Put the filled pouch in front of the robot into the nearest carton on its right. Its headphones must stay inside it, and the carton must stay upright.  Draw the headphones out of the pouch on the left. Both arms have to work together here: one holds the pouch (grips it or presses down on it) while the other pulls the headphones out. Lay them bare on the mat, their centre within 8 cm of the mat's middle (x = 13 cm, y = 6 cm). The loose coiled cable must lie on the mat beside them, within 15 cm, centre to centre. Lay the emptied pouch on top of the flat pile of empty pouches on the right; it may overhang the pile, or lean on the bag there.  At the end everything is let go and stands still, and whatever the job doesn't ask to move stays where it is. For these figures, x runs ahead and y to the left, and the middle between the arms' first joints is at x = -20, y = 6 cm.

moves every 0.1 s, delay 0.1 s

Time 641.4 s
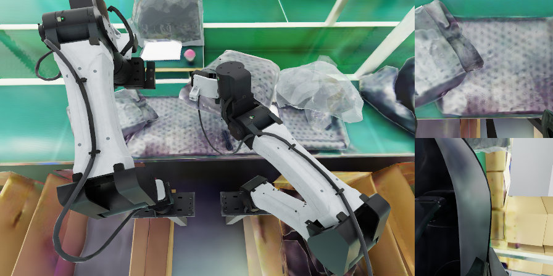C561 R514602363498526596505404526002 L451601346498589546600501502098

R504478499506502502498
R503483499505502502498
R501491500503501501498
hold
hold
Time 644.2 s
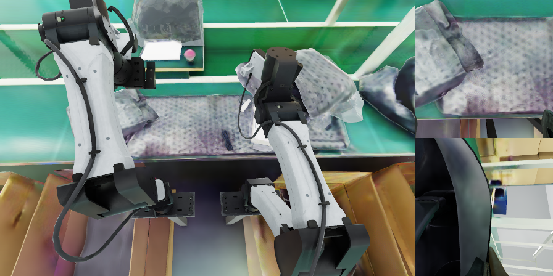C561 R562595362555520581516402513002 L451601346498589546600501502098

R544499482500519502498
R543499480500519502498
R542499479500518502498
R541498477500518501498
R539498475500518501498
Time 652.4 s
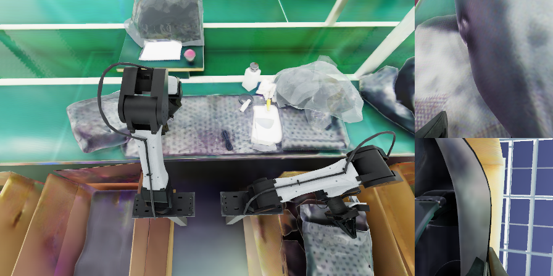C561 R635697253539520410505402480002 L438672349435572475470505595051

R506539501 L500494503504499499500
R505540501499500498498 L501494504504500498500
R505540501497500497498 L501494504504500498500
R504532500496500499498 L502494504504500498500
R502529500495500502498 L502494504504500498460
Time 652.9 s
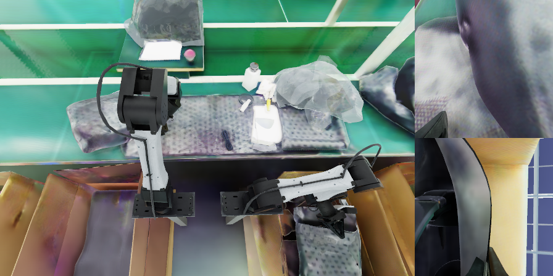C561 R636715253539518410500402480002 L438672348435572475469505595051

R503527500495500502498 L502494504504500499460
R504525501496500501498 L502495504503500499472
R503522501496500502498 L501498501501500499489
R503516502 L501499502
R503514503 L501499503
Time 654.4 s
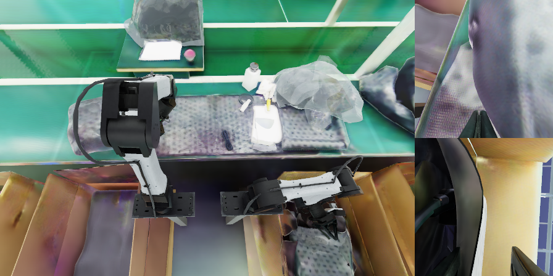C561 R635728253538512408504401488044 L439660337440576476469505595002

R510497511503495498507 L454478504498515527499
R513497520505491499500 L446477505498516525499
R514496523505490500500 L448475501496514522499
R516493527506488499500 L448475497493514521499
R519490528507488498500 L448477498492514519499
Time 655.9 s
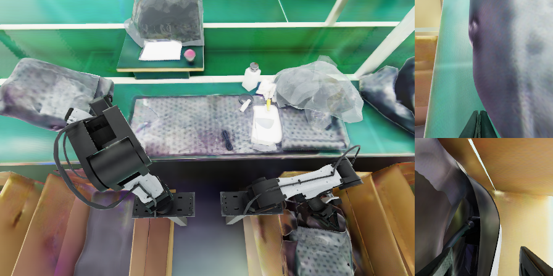C561 R639728264556525421510403476054 L385652336410542511511498599002

R505459509507487509500 L458504507495514503499
R501463508507486510500 L457500510497515504499
R500465507506486511500 L454494514500515505499
R499464505506486511500 L450487518503515507499
R499463503506486511500 L448482520505515508499
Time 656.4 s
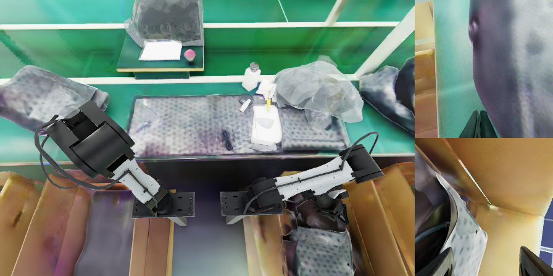C561 R639712268564540434526408470054 L369657332411543518524508597002

R499463504506486511500 L448482520505515508499
R499463505506487510500 L449484519505515508499
R498462506507488510500 L450485518505516508499
R497461506507489509500 L451485518505516508499
R496459506507491507500 L450487518506515508499
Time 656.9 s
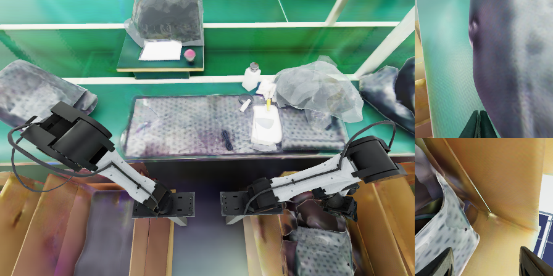C561 R637697270565556448545417467054 L351657333412538530536510593002

R495458506508492507500 L450489519506514508499
R494460506508493507500 L452491518506513508499
R494458506508495505500 L454495517507512508499
R494458506508497505500 L454498516507511508499
R496456506509498504500 L455501515507510508499
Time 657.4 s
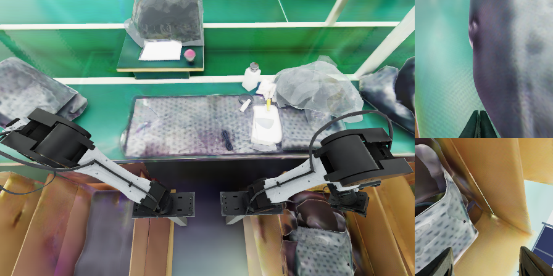C561 R633681273559569459559428464054 L333659334414532540546511588002

R502451507510499501500 L466497513508509509499
R505448507510500500500 L477493512509507511499
R504449507510500500500 L484489511509507512499
R503449507510501500500 L490487510510506512499
R501449507511501501500 L495487508510505512499
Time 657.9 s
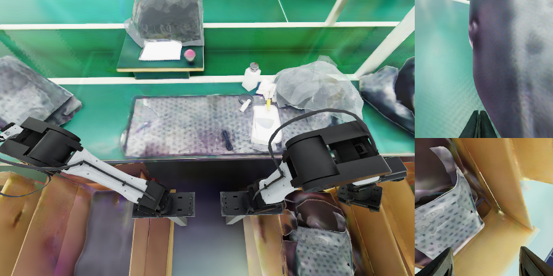C561 R629665275551579467567439458054 L323662335414520547550512586002

R501449507511500501500 L498488506510504512499
R502450507510500500500 L500493504509503510499
R502455506509500500500 L502500503508503506499
R502461506508500500500 L503505502507502504499
R502467504507500500500 L503507501507502502499
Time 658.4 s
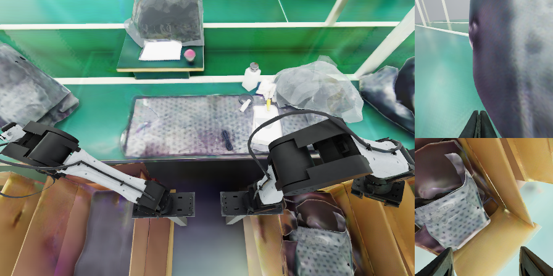C561 R626648278545586475571449452054 L323656336413500550549515586002

R502472503506500500500 L503509501507502501499
R503479501504501498500 L502510501506502499499
R503481501504501498500 L502513501504502498499
R501483500503501499500 L501518501503502497499
R502481500503500499500 L502517501503502497499
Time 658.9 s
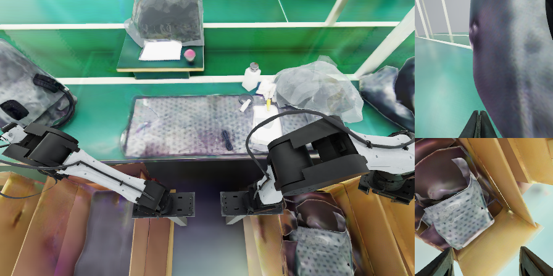C561 R625641279542588479572453449054 L323653336414492550548514586002

R502482499503500499500 L502518501503502497499
R502483499503500499500 L501515502502502497499
R501484500503500499500 L501509502
R502486500 L501502502500502501499
R502488499 L500498502
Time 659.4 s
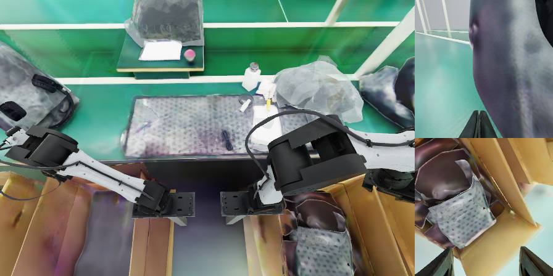C561 R625637280541589482573456448054 L324657336414493550549510586002

R503490498 L500498502
R502492498 L499498502
R502492497 L499497501
R502492497 L499497501
R502492497 L499497500
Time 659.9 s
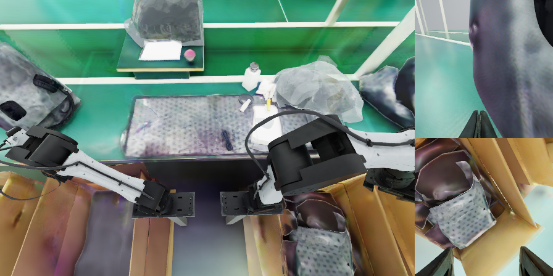C561 R625636280541589482573456448054 L324657336415493552551510586002

R502494498 L499497500
R501496499 L499498500
R500497500 L499498500
R500497500
L500498499
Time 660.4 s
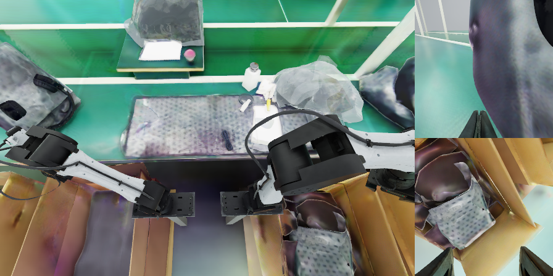C561 R626635280542589483572456447054 L324657336415493552551511585002

hold
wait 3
R498499515502498501491
R496497530504497501491
R496495541505496501494
R494496548507496501500
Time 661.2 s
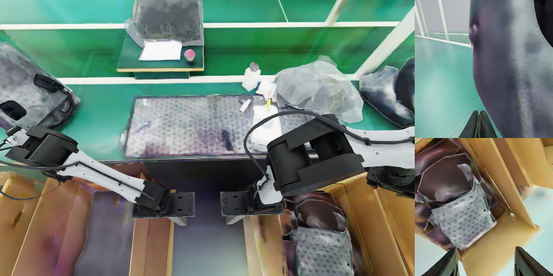C561 R625633284542590485574457448046 L324657336415492552551511585002

R492497547507498502500
R491500547507498503500
R489500546507499503500
R487502546506499504500
R485504545506499505500
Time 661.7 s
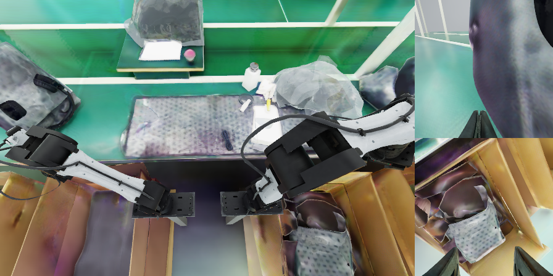C561 R621629302542591495578461451045 L324657336415492552551511585002

R483503544506499505500
R480503543505499506500
R479503543505499506500
R477503542505499505500
R475503540504499506500
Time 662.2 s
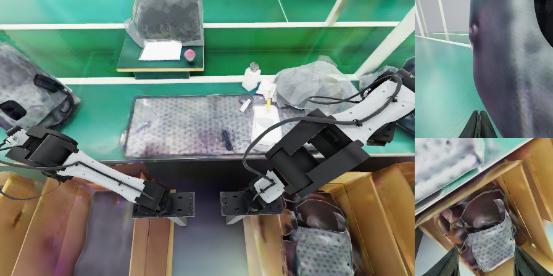C561 R613627318538593503583468454045 L324657336415492552551511585002

R474502539504499506500
R473502538504500506500
R470503537503500507500
R468503535503499507500
R467503534502499506500 L496495501498500495499
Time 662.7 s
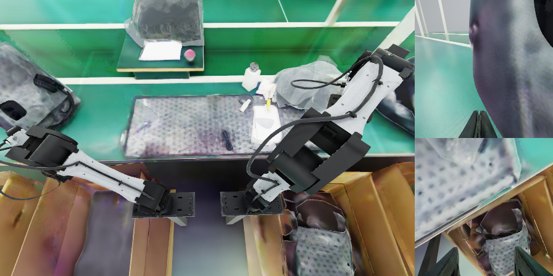C561 R601625333532594510587475457045 L324657336415492552551511585002

R465502532502499506500 L493491503495499490499
R464502531502500507500 L490481504494499487499
R463503528501500507500 L489465505495500491499
R462503526500500507500 L488458507495501494499
R461503525500500507500 L486457508495502495499
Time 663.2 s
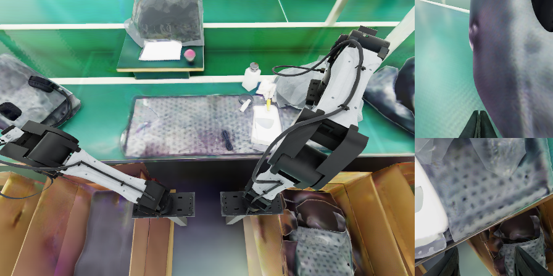C561 R587622344526596515590482462045 L323663336415519549551507586002

R460502523500500506500 L486455508496501495499
R458502521500500506500 L486451508497501496499
R457502519499500506500 L485447509498501497499
R457503517499500506500 L488444509499501498499
R456504516498501506500 L491442510499501499499
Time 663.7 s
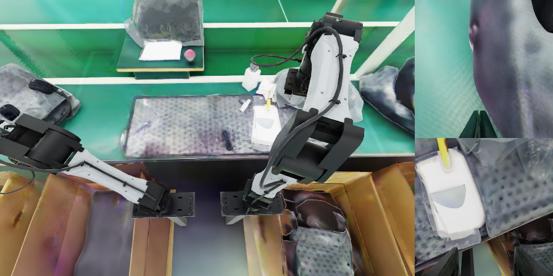C561 R570619351519597517593488466045 L321664336423545545553505585002

R457504514498501506500 L494443511500501500499
R457505516498502506500 L505445512501502503499
R457507518498502506500 L517448513503502505499
R458508518497503506500 L526453513503503504499
R458510519497504506500 L537464511503503503499
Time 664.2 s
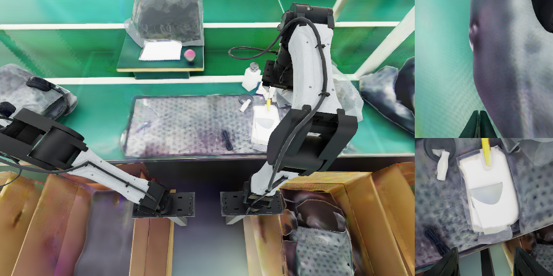C561 R553618357512598518595494469045 L324658336426553542553506585002

R459511521498504505500 L542474508503502502499
R459512522498504505500 L545479506503502501499
R458513521497505505500 L543478507504502502499
R457514520497505505500 L542474507505501503499
R456516518497506505500 L541473507505501503499
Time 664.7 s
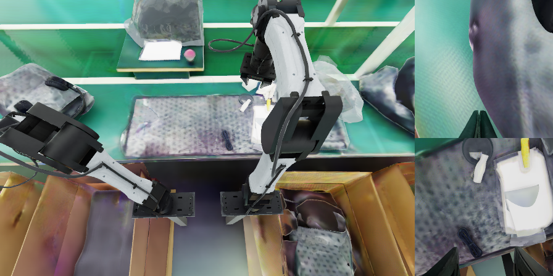C561 R537619365506598518595500469045 L342657336429556542555507583002

R455517515497506505500 L542475507505500502499
R454517514497506504500 L542477506506500502499
R453517514497505504500 L542479506506500502499
R453518512497505504500 L542481505506500502499
R453519510496505504500 L542482505505500502499
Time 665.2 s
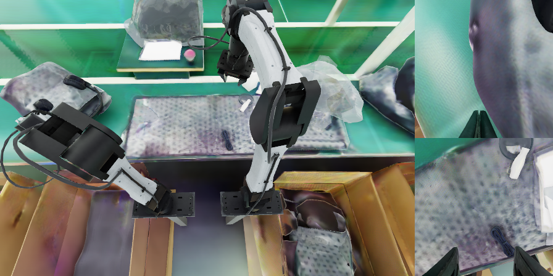C561 R520622370501599516594505466045 L361654335429557543556508582002

R452519508497505504500 L541483505505500501499
R451519506497505503500 L541484505505499501499
R451519504497505503500 L542485504505499500499
R451520503496506503500 L543488502505499499499
R452521501496506503500 L542490501505499499499
